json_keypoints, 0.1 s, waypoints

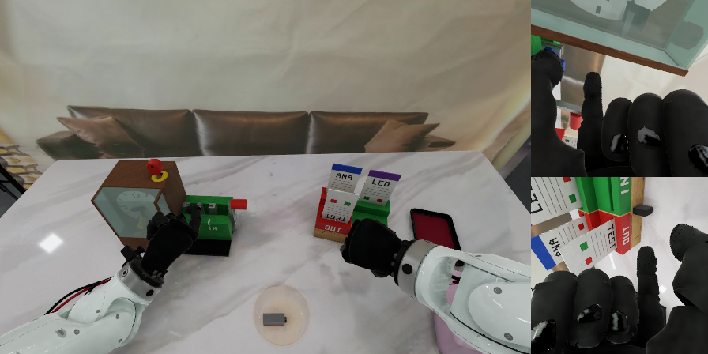R 420 -214 139, 11 -18 -98, -85 -53 0, 21, tips -2 -143 182, 5 -169 176, -8 -135 90, 7 -131 85, 13 -128 73. L 533 182 131, 86 9 -51, 47 -53 70, 29, tips -27 139 182, -23 174 173, -19 137 89, -7 134 78, 6 123 69. Camera 169 -13 617, 71 0 -70, -1 -100 -1
{"right": {"points": [406.6, -192.4, 256.0, 437.6, -202.9, 138.8, 402.7, -224.6, 138.7], "thumb": [-2.5, -142.9, 182.4], "index": [4.9, -169.1, 176.3], "middle": [-8.1, -135.2, 90.3], "ring": [6.6, -131.4, 85.2], "little": [13.2, -127.8, 73.2]}, "left": {"points": [429.9, 170.8, 191.9, 544.4, 168.5, 148.5, 521.1, 194.8, 113.8], "thumb": [-26.9, 138.9, 181.6], "index": [-23.4, 174.4, 173.4], "middle": [-18.6, 137.1, 88.7], "ring": [-7.2, 133.6, 77.5], "little": [6.2, 123.3, 68.9]}}

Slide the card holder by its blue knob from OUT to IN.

{"right": {"points": [406.8, -193.3, 256.0, 439.2, -202.1, 138.7, 401.8, -225.3, 138.4], "thumb": [-1.9, -143.2, 182.0], "index": [5.2, -168.6, 175.9]}, "left": {"points": [456.5, 164.3, 187.0, 572.1, 161.4, 145.4, 547.2, 189.7, 108.0], "thumb": [-26.2, 139.3, 181.4], "index": [-23.1, 173.8, 173.1], "ring": [-7.3, 133.6, 77.4]}}
